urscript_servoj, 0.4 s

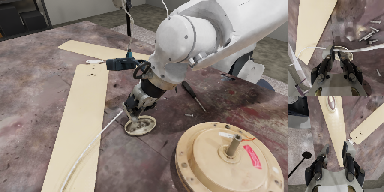R joints -105 63 83 -115 -34 -44 -20, 349 -253 201, 7 41 -91, 97 16 15, 41. L joints 10 -75 17 -44 43 -44 -12, 609 87 40, 26 -39 -88, -96 0 -28, 7. Camera 806 355 384, -51 -57 -65, -74 67 0
servoj([-1.8298, 1.0980, 1.4566, -2.0105, -0.5918, -0.7594, -0.3524]) # right
rq_move(172) # right
servoj([0.1735, -1.3171, 0.2971, -0.7658, 0.7584, -0.7648, -0.2178]) # left
rq_move(242) # left

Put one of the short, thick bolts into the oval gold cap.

rq_move(171) # right
servoj([0.1782, -1.3278, 0.3794, -0.7153, 0.7677, -0.7407, -0.1014]) # left
rq_move(255) # left
